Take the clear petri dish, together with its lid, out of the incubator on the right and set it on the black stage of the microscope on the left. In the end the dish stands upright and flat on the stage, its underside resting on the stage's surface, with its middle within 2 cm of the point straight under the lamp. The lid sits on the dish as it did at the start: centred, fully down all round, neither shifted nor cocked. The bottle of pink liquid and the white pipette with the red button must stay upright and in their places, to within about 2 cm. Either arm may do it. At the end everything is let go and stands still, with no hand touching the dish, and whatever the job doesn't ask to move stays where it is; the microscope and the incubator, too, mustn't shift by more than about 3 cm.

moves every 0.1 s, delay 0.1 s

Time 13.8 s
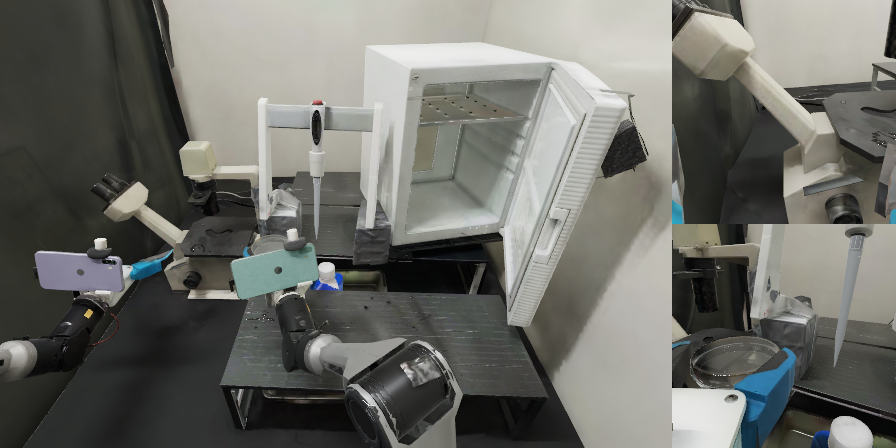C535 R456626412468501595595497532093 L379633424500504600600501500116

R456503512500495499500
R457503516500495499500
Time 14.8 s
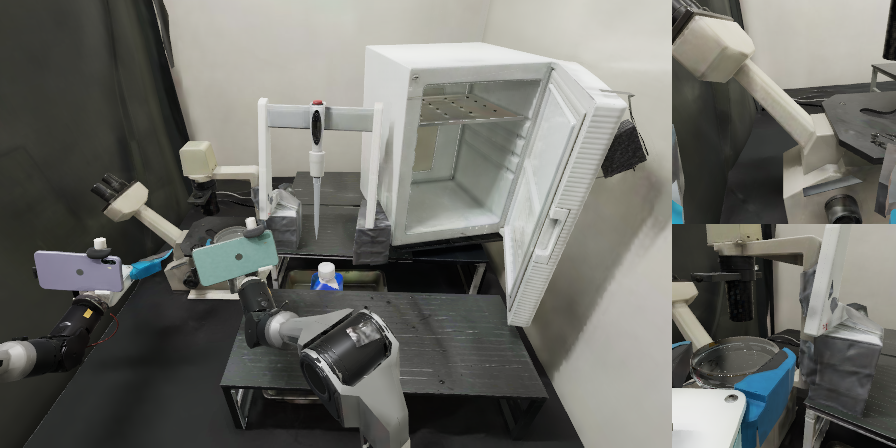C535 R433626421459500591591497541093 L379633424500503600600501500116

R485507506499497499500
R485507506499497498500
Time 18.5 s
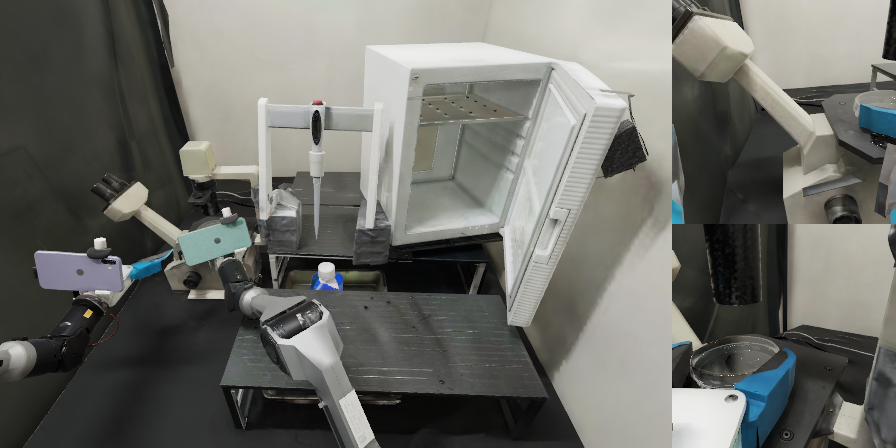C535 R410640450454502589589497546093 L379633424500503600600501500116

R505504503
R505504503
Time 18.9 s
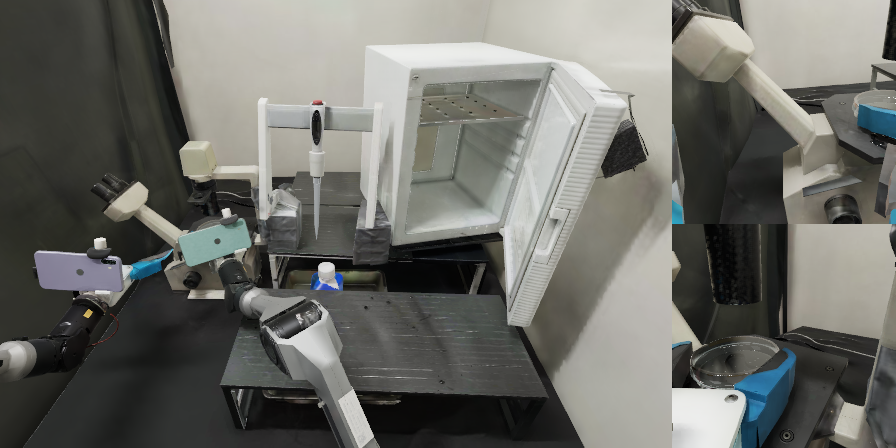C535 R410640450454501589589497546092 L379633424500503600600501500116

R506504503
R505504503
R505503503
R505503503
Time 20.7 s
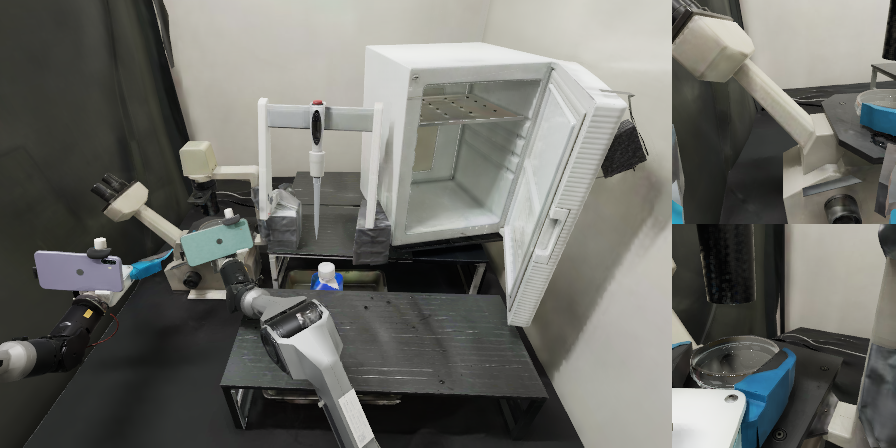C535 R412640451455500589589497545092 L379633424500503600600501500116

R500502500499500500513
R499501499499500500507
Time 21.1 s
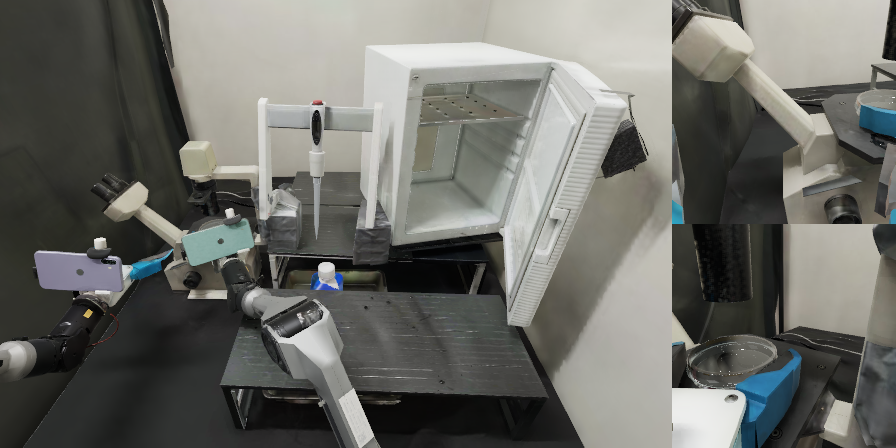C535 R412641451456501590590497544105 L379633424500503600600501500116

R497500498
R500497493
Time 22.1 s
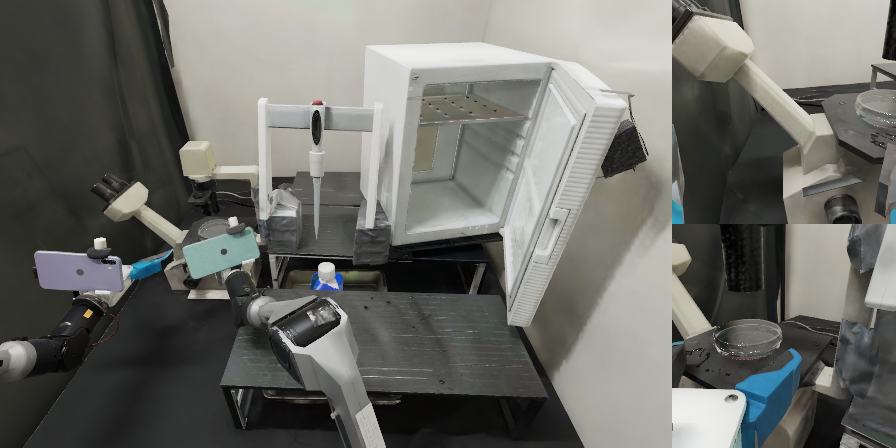C535 R419641437455507589589495545105 L379633424500503600600501500116

R508472483505501504500
R507471486506501504500
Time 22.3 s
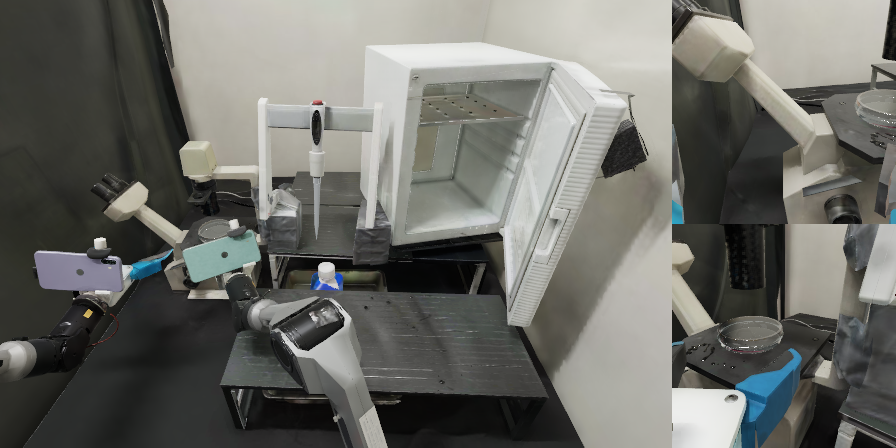C535 R420641434456507589589496545105 L379633424500503600600501500116

R506471489506501504500
R506472491505501504500
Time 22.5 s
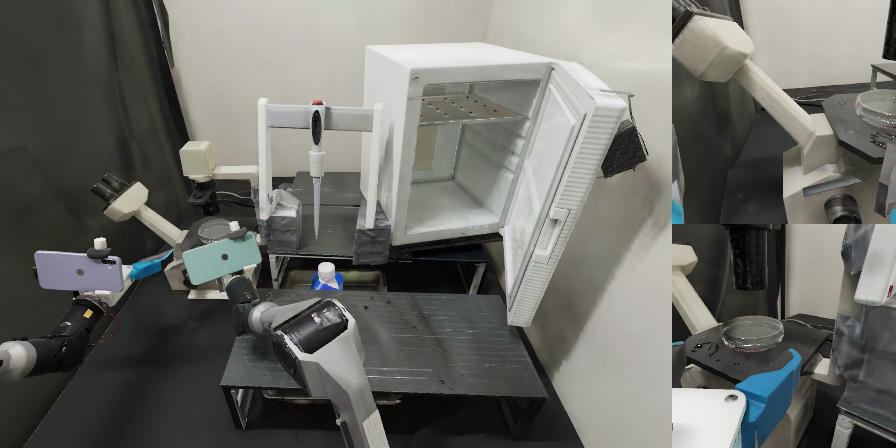C535 R421640432456507589589495545105 L379633424500503600600501500116

R505472492505500504500
R505473492505500505500
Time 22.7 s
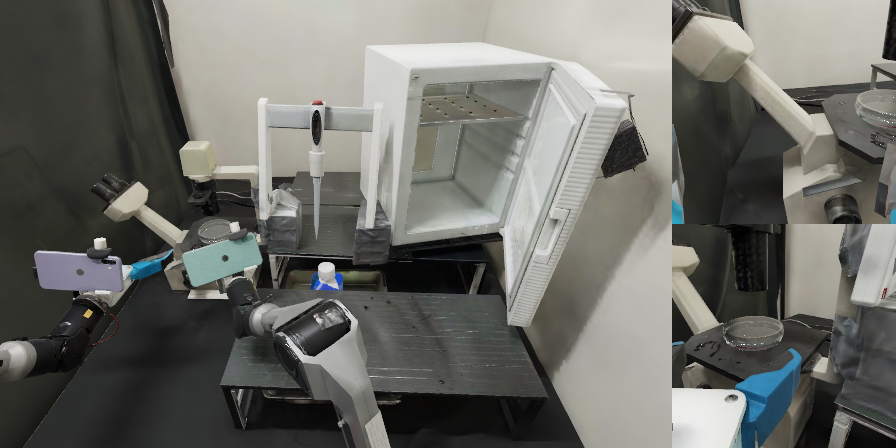C535 R422640430456507589589495545105 L379633424500503600600501500116

R504473492505500505500
R503474493505500504500
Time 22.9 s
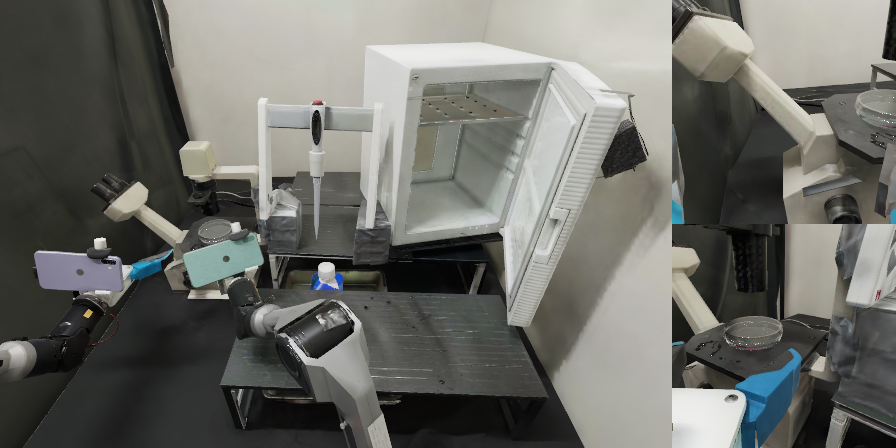C535 R423639429456507589589495544105 L379633424500503600600501500116

R501474495505500504500
R499474497506500504500
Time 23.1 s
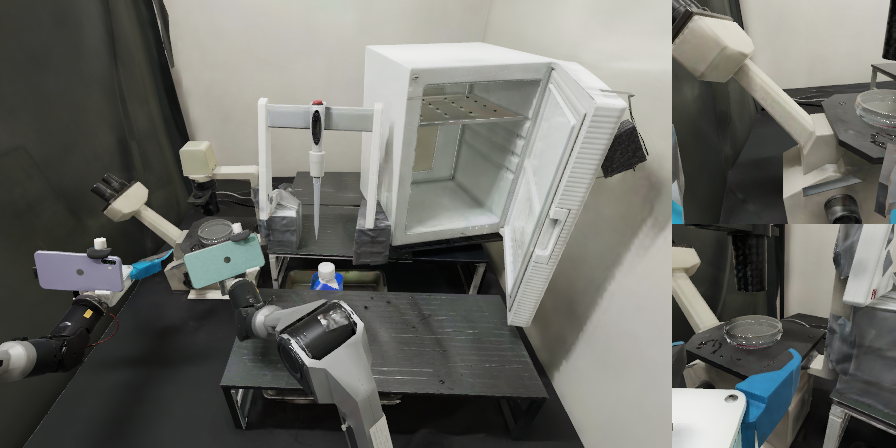C535 R424639428456507589589495544105 L379633424500503600600501500116

R499475498506500504500
R500476499505501504500
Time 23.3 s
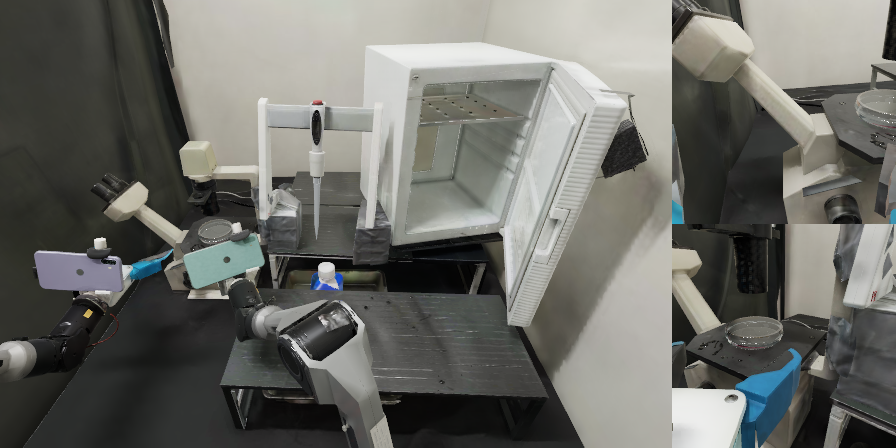C535 R423638428456507589589495545105 L379633424500503600600501500116

R500477499505501504500
R500480499504500504500
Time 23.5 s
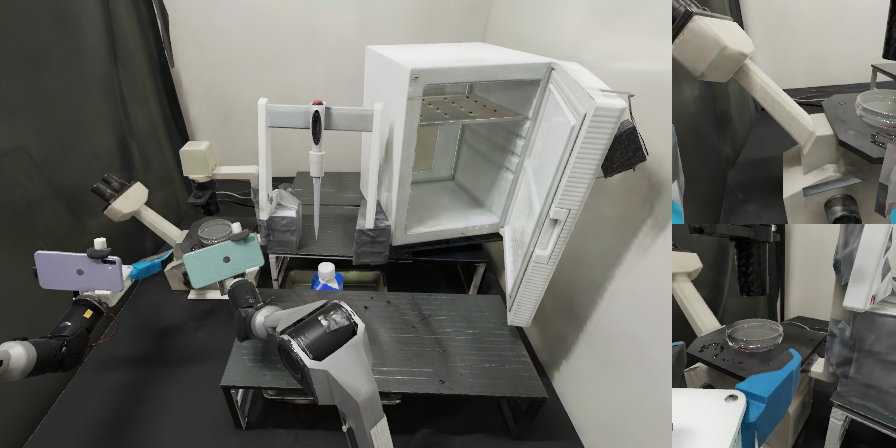C535 R423637428456505590589495544105 L379633424500503600600501500116

R500485500503500503500
R500492500
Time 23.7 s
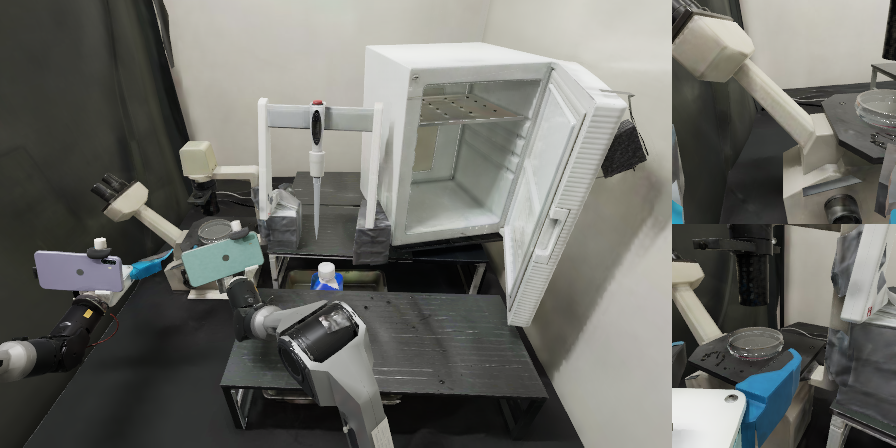C535 R423634427456502590590496544105 L379633424500503600600501500116

R499497500
hold
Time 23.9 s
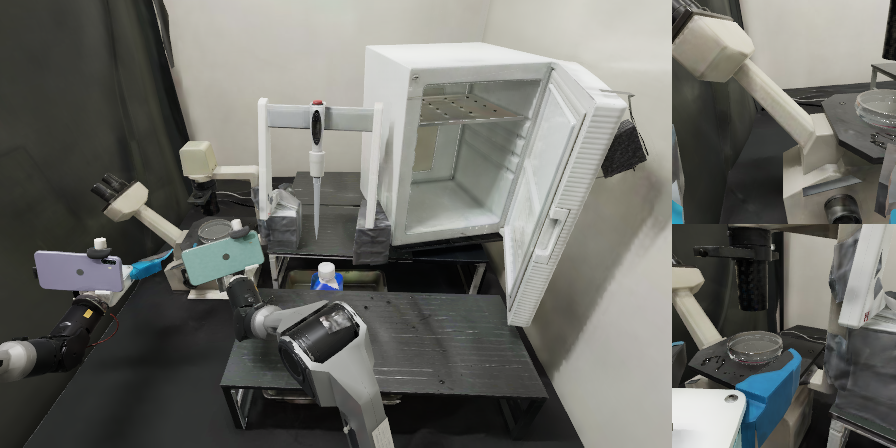C535 R423633427456501590590496544105 L379633424500503600600501500116

hold
hold
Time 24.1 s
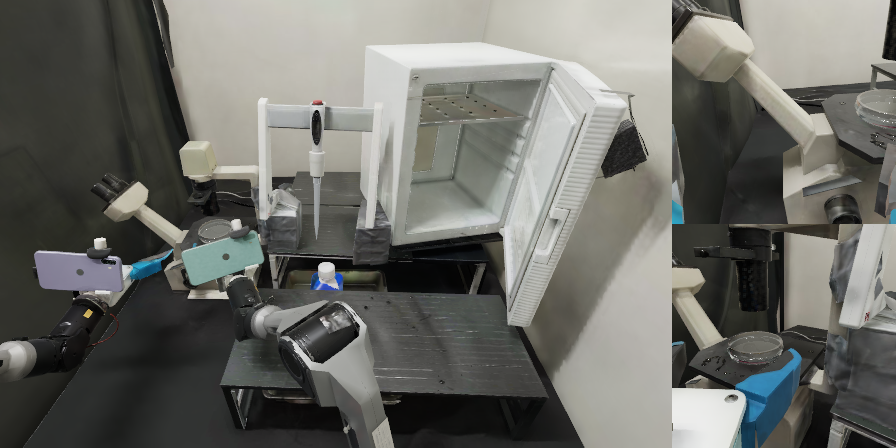C535 R423633427456501590590497544105 L379633424500503600600501500116

hold
hold
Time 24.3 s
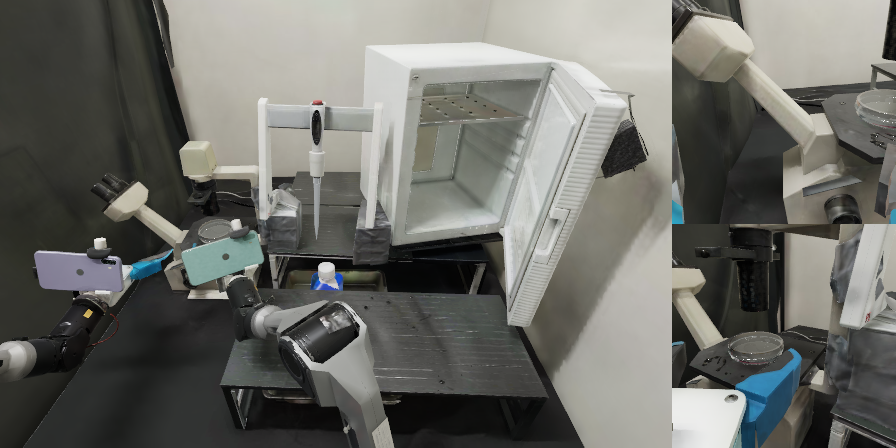C535 R423633427456501590590497544105 L379633424500503600600501500116

hold
hold
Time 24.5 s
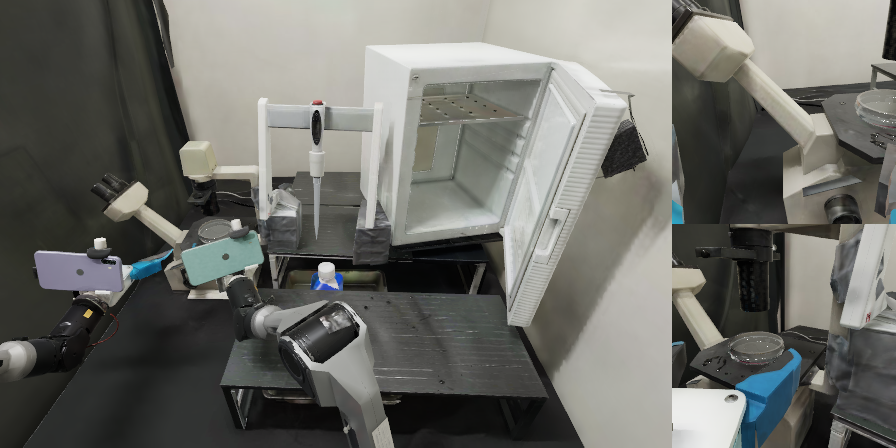C535 R423633427456501590590497544105 L379633424500503600600501500116

hold
hold
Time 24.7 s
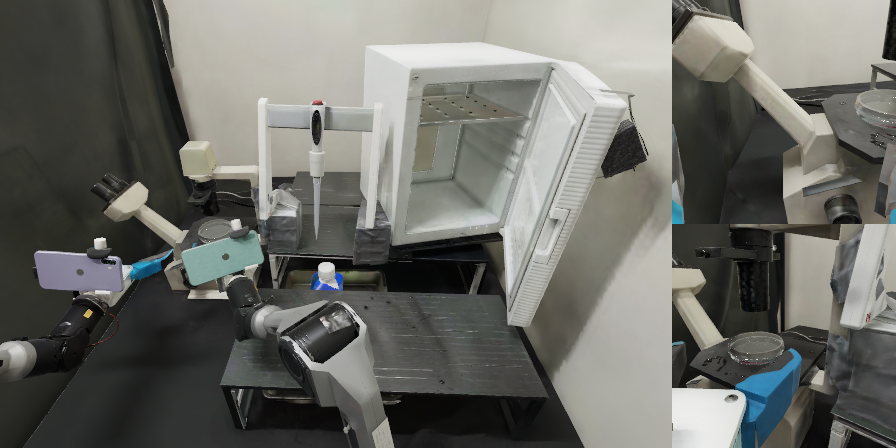C535 R423633427456501590590497544105 L379633424500503600600501500116

hold
hold
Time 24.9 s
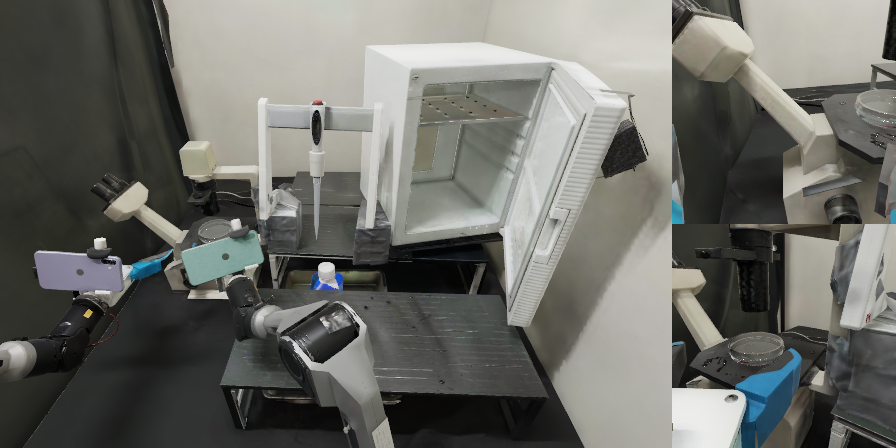C535 R423632427456501590590497544105 L379633424500503600600501500116

hold
hold
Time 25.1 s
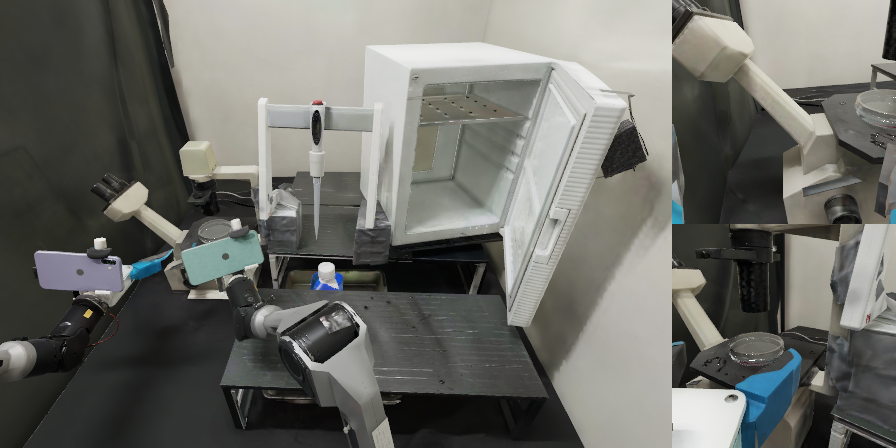C535 R423632427456501590590497544105 L379633424500503600600501500116

hold
hold
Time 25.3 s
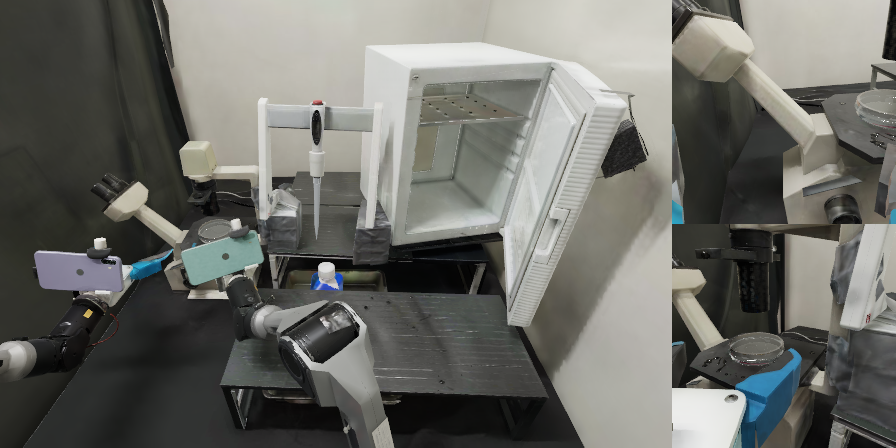C535 R423632427456501590590497544105 L379633424500503600600501500116

done
